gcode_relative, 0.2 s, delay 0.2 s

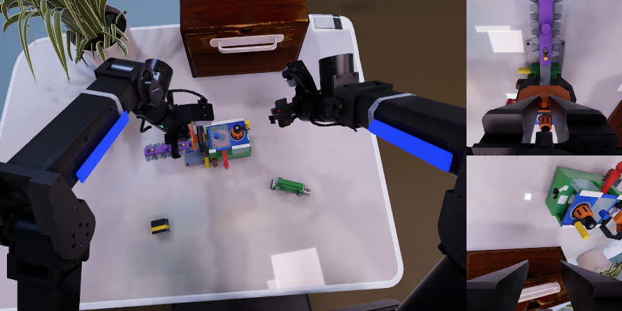R 484 -193 192, 47 40 -78, -28 91 30, 40. L 476 52 152, 0 -27 -96, 100 0 0, 14. Camera 206 -40 759, 30 -3 -95, -16 -99 -2

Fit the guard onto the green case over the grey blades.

T1 G91 G1 X0.0 Y0.0 Z0.0 A0.0 B0.0 C0.0 S39.7
T2 G91 G1 X-0.2 Y0.2 Z-3.6 A0.1 B0.8 C0.2 S0.0
